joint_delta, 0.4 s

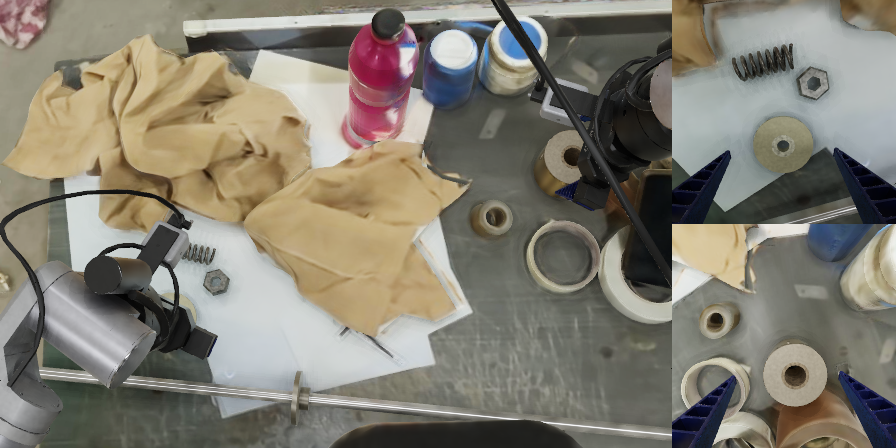R joints -52 -44 18 -64 -63 88 -146, 485 -274 93, 13 30 -94, 92 -38 0, 103. L joints -12 45 -17 -122 41 91 79, 309 242 41, 21 -11 -97, -45 -89 0, 103. Camera 139 34 1096, 26 -1 -97, -3 -100 0

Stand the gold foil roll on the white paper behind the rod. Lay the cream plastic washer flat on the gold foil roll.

R472515560613477429450500 L505506470528488457498500
